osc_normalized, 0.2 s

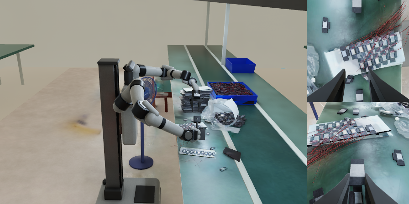R 460 -179 34, 6 92 -39, 100 -7 -1, 20. L 470 -25 127, -3 -35 -94, -100 6 1, 33. Base. Camera 248 -1806 834, -3 94 -34, 100 3 0

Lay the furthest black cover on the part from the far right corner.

[-0.001, -0.026, -0.014, -0.015, -0.001, -0.001, 0.74, 0.002, 0.025, 0.030, 0.000, 0.004, -0.003, 0.24, 0.000, 0.000, 0.000]
